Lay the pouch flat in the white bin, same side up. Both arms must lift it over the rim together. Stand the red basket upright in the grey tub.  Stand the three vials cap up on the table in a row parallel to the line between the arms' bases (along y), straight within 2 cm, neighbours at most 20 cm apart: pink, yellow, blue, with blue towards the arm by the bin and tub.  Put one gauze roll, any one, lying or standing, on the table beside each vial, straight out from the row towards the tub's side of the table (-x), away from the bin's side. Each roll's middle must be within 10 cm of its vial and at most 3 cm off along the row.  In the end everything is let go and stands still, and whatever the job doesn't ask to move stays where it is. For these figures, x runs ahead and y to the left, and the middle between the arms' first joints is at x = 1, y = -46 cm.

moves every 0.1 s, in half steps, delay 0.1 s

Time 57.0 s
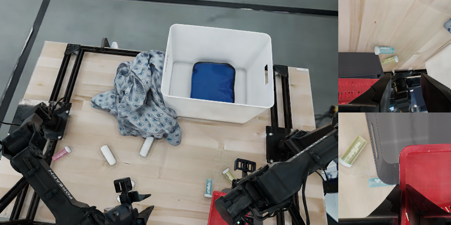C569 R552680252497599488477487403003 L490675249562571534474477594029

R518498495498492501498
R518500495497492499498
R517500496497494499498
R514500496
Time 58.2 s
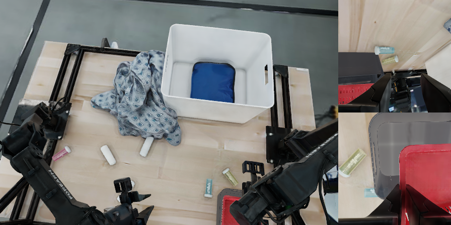C569 R559680250498599485486485402003 L490675249562571534474477594029

R509498499
R509498499500498500498
R509500499
R511502498
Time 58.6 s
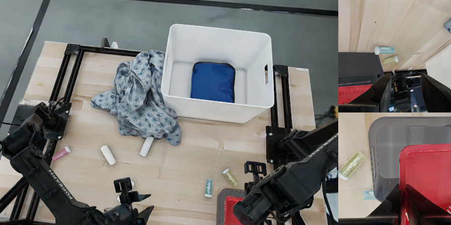C569 R561680250498599484487484402003 L490675249562571534474477594029

R511500498
R511500498500498500498
R506500498
R504500499
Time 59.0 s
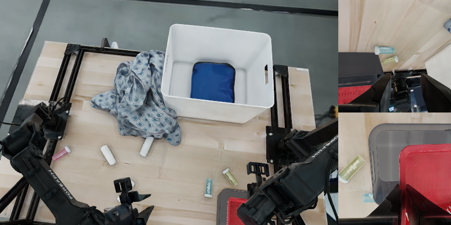C569 R563680249498599484488484402003 L490675249562571534474477594029

hold
hold
hold
R500512500 L499500498500500500516
R500522500 L499500498500500500516
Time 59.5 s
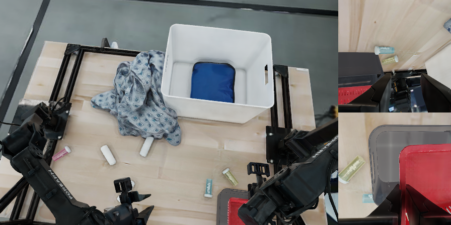C569 R563680249498599484489484402003 L490675249562571534474477594032

R500528500 L500500500500500500511
R500528500
R500528500
R500528500
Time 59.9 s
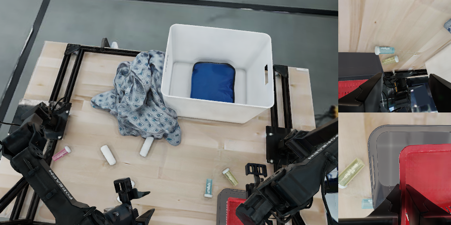C569 R563685249498599484489484402003 L490675249562571534474477594046

R499528498
R500528500
R500528500
R500528500
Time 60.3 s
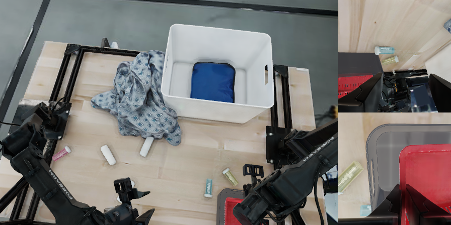C569 R563691249498599484489484402003 L490675249562571534474477594046

R499528498
R502530499
R499528498
R500528500
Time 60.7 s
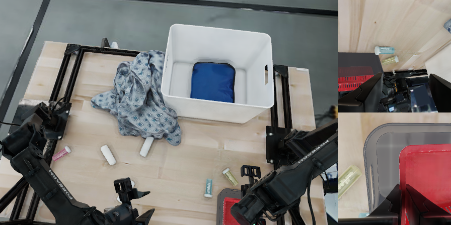C569 R563696249498599484489484402003 L490675249562571534474477594046

R500528500
R500530500
R499526498
R499524498
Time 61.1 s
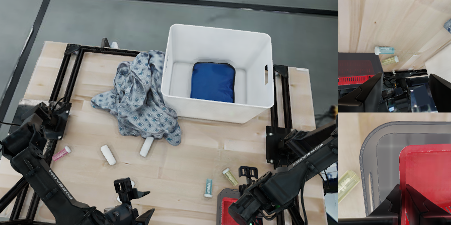C569 R563702249498599484489484402003 L490675249562571535474477594046

R500518500
R500514500
R502508499500500500514
R502504499
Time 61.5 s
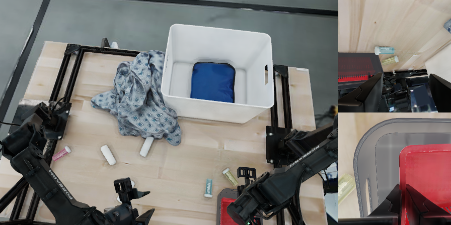C569 R563705249498599483488483402004 L490675249562571535474477594046

R501498497500500500508
R499496496
R499486498
R500478500
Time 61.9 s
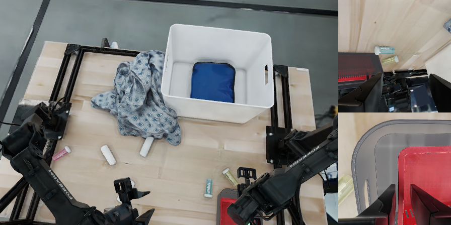C569 R563705249498599484489484402014 L490675249562571534474477594046

R500482500
R500484500
R499482498
R500482500
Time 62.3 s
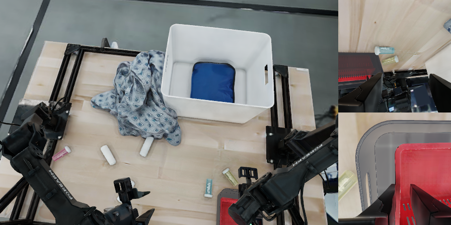C569 R563701249498599484488484402014 L490675249562571534474477594046

R499484498
R498482497
R501484497
R501488497
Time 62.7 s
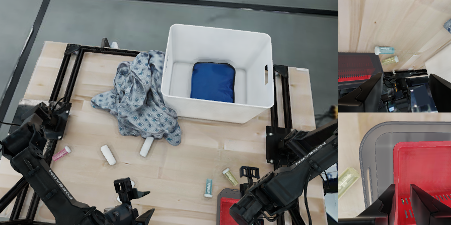C569 R563698249498599484488484402014 L490675249562571534474477594046

R498488497
R501488497
R501490497
R499490498
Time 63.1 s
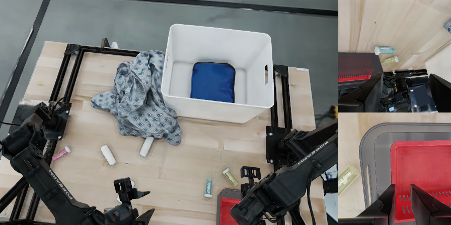C569 R563696248498599484489484402014 L490675249562571534474477594046

R499490498
R499492498
R499490498500500500532
R500490500500500500532
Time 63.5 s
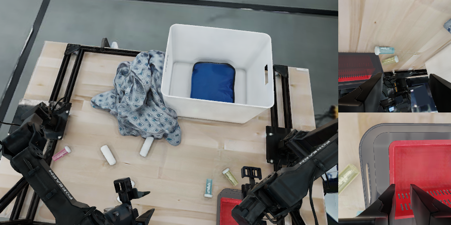C569 R563694248498599484489484402019 L490675249562571534474477594046

R502490499500500500521
R499490498
R499490498
R500490500
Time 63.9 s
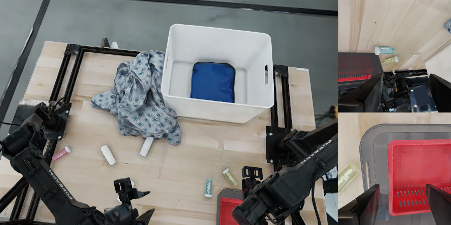C569 R563692248498599484489484402045 L490675249562571534474477594046

R500494500
hold
hold
hold
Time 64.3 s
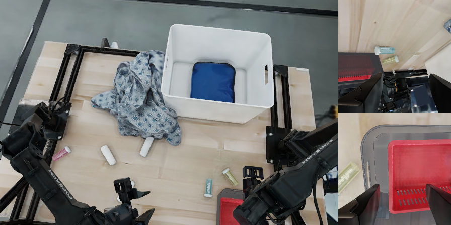C569 R563691248498599484488484402045 L490675249562571534474477594046

hold
L501506509498496501500
L504520528494486502500
L506538556486474504500
L503554580480460506500
L499566599476450507500
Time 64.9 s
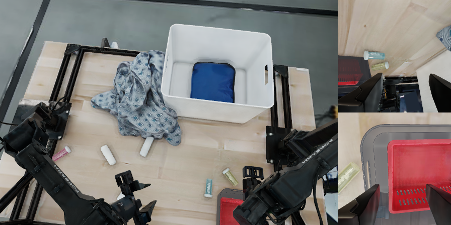C569 R563691248498599484488484402045 L490680257556574538463481591046

L489572610476442507500
L478576615476438507500
L469570612477438506500
L462564602479440504500
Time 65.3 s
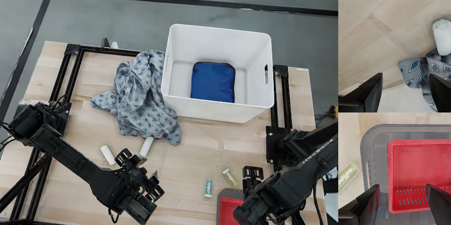C569 R563691248498599484488484402045 L487694279536582544429492570046

L460554587482446502500
L464542565488458501500
L477524537494476502500
L490508514497492502500
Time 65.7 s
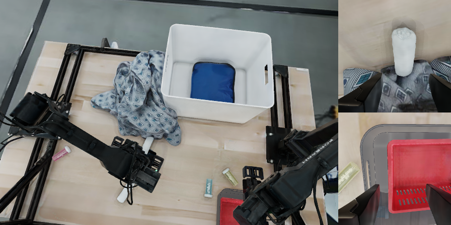C569 R563691248498599484488484402045 L480703295519587546410498543046

hold
hold
hold
hold
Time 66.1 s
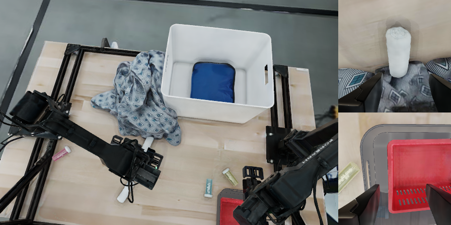C569 R563691248498599484488484402045 L479703296518587545409498541046

hold
L505510504500498500500
L511518509500496500500
L514524510
L514522510500496500500
L511524509
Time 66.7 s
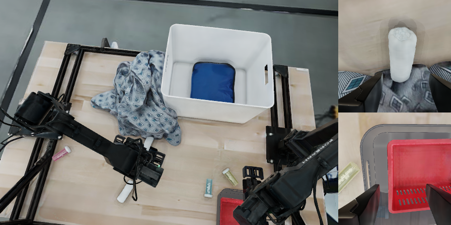C569 R563691248498599484488484402045 L481707298517587546408497539046

L509524511500496500500
L507526507
L504526507
L503524505
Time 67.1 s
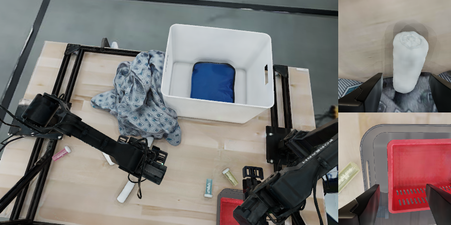C569 R563691248498599484488484402045 L482711299516587546407498538046

L502520506
L499512503
L501506502
L500502500500500500471
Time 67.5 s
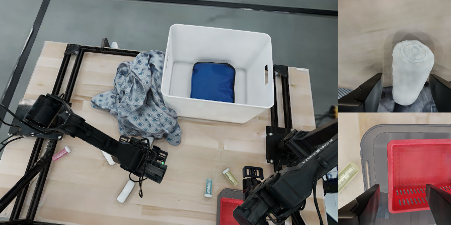C569 R563691248498599484488484402045 L482715300516587546407498537046

L500500500500500500471
L500500500500500500481
hold
hold
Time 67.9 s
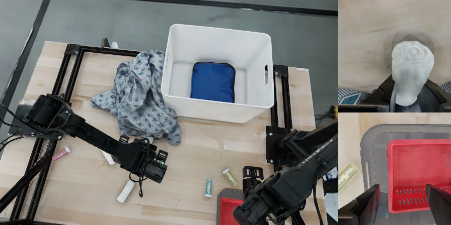C569 R563691248498599484488484402045 L482715300516587546407498537018

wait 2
L500490500500500500491
L500482500500500500491
L500476500500500500493
L500474500500500500493
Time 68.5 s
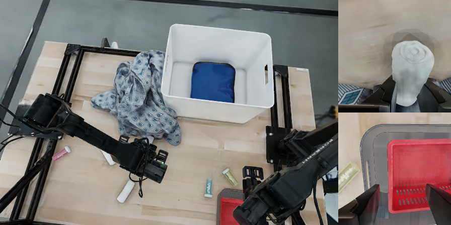C569 R563691248498599484488484402045 L483713300516587546407498538017

L502470499499500498493
L503470501
L501470502
L500472500
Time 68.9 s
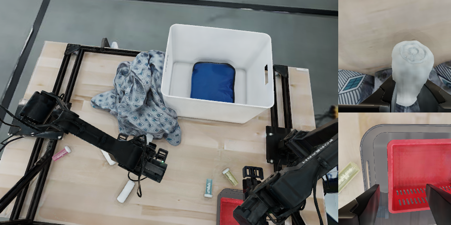C569 R563691248498599484488484402045 L482707300516587546407498538017

L502472499
L500472500
L500470500
L500470500
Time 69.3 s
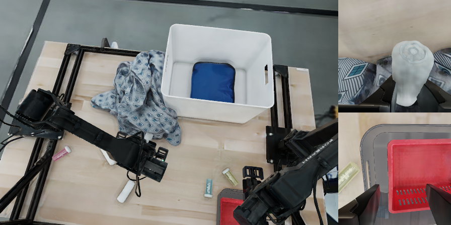C569 R563691248498599484488484402045 L482702300516588546407498538017

L502472499
L502470499
L500470500
L500470500
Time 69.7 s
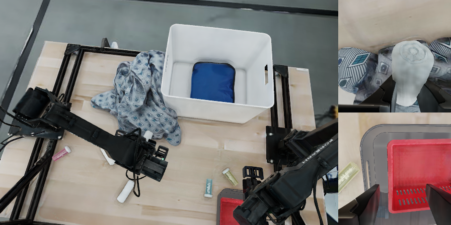C569 R563691248498599484488484402045 L483696300516588546407498538017

L500472500
L502472499
L500472500
L500470500
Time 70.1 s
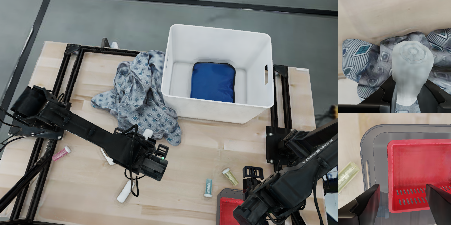C569 R563691248498599484488484402045 L483690300516588546407498538017

L500470500
L502470499
L500472500
L500472500
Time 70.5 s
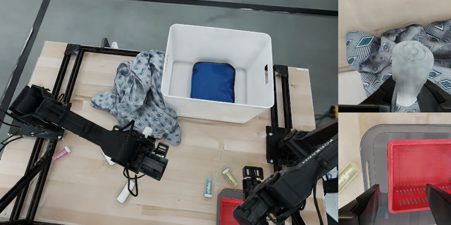C569 R563691248498599484488484402045 L483685300516588546407498538017

L500472500
L501472502
L500470500
L500470500
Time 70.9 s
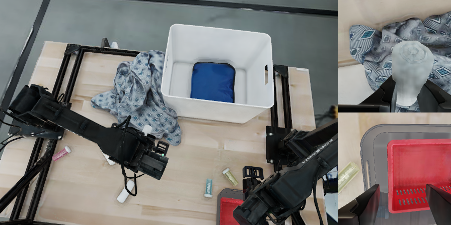C569 R563691248498599484488484402045 L483679300516588545407498538017

L500482500
L500494500
hold
hold
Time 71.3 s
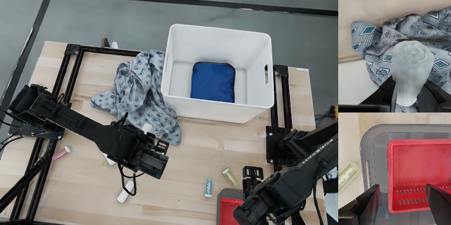C569 R563691248498599484488484402045 L483676300516588545407498538017

L508508490500506500490
L532526464500518500490
L558548432498536501490
L578570400497552502490
L585584378498562501490
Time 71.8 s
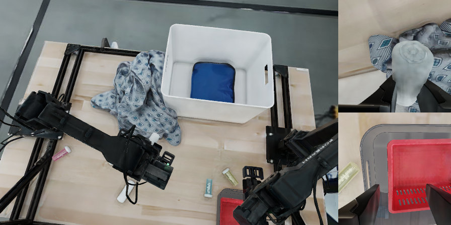C569 R563691248498599484488484402045 L491683291523588541415498553017

L580592367500564500490
L569590370502564496490
L555582381502558496490
L539566404502546496490
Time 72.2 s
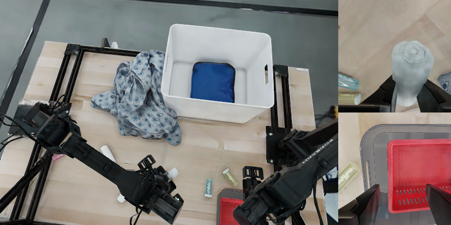C569 R563691248498599484488484402045 L505702266538589527446498584017

L523540441502528496490
L509514477501510497490
L501502494
hold
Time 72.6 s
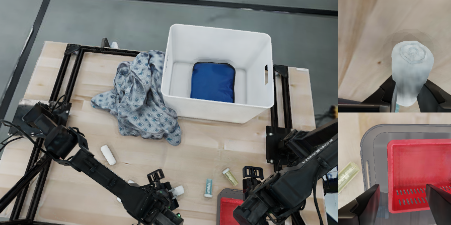C569 R563691248498599484488484402045 L508710256543588520462497592017

hold
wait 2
L501510502
L500520500
L500518500
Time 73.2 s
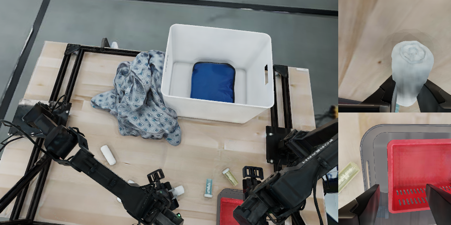C569 R563691248498599484488484402045 L509711256543588520461498592017

L500516500
L501514502
L500514500
L498514501
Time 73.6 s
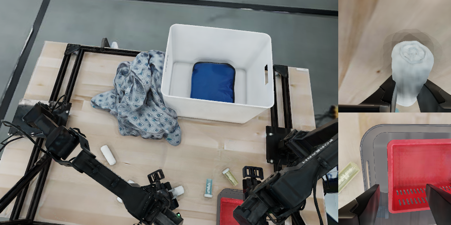C569 R563691248498599484488484402045 L509714256543588520461498592017

L500508500500500500504
hold
L497504499500500500490
hold
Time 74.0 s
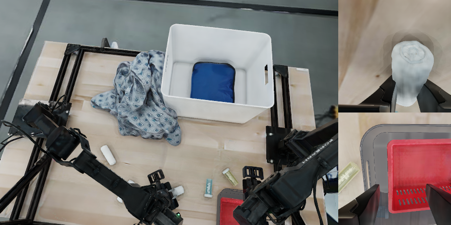C569 R563691248498599484488484402045 L509715256543588520461498592017

L498502501501500502504
L500502500500500500529
L500502500500500500528
L500500500500500500519
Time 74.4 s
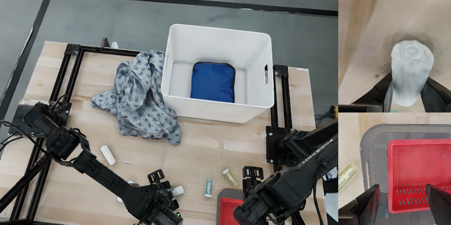C569 R563691248498599484488484402045 L509715256544588520461498592033

hold
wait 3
L497490499
L493480497
L491474497
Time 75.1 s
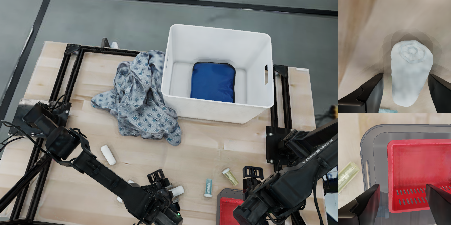C569 R563691248498599484488484402045 L508714256543588521461497592044

L495468496
L495470496
L493470497
L495480496
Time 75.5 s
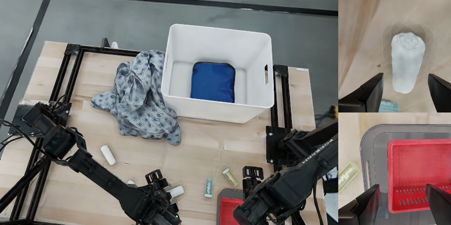C569 R563691248498599484488484402045 L507710255543588520461497592044

L500488500
L502496499
hold
L500496500
L500496500
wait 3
L498498501
L493498504496494501500
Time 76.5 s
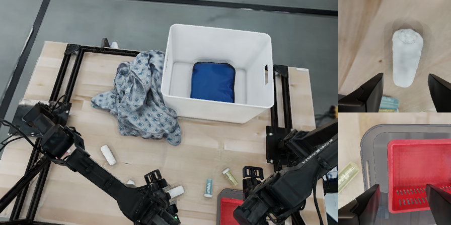C569 R563691248498599484488484402045 L506708255543588520461498592044

L488496511492488503500
L481494518488480503500
L473492521483474504500
L465494526479468504500
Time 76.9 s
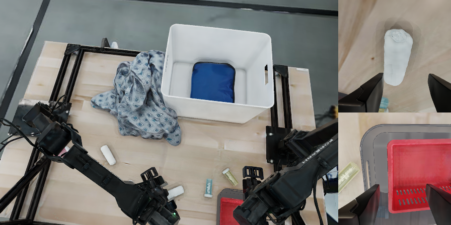C569 R563691248498599484488484402045 L504706258540589520452502588044

L459492532477464506500
L451492535477460506500
L446492538476454507500
L440492540476450507500
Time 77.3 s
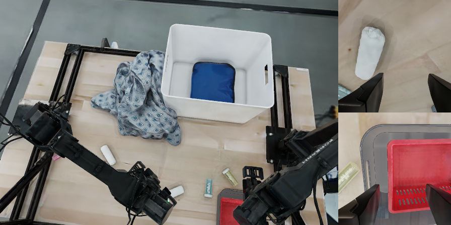C569 R563691248498599484488484402045 L495704264533593516430512570044

L433496544475448509500
L428494543475446509500
L425498546478444510500
L422500542479442512500
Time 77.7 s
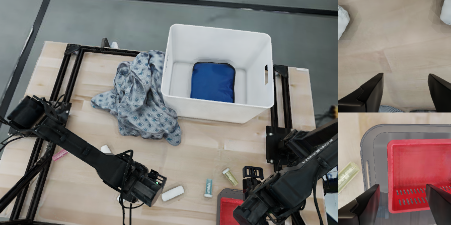C569 R563691248498599484488484402045 L482702273523597512409517537044

L420502542481442511500
L420502539481444511500
L422504538483444511500
L424506534484446513500
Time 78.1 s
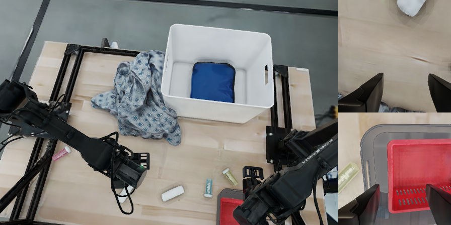C569 R563691248498599484488484402045 L466702282513599508401513496044

L427508532486450512500
L431508527488456511500
L439508524492460510500
L448508520494466509500
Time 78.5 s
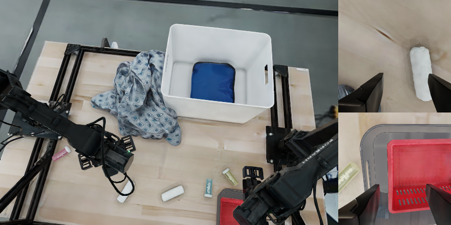C569 R563691248498599484488484402045 L451703288505600503408505462044

L458508516494472506500
L469506511496480505500
L483502507498488504500
L492500503498494501500
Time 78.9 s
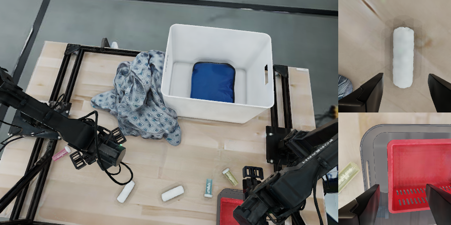C569 R563691248498599484488484402045 L444704291500600501416501446044

hold
hold
hold
hold
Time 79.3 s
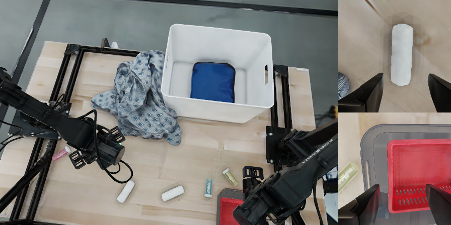C569 R563691248498599484488484402045 L443704291500600500417500444044

L503512498
L507522496
L507528496
L504528495
L502518496
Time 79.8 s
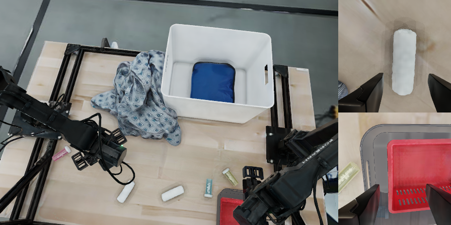C569 R563691248498599484488484402045 L444708290501600500417501444044

L502516499
L502520499
L502518499
L499516498
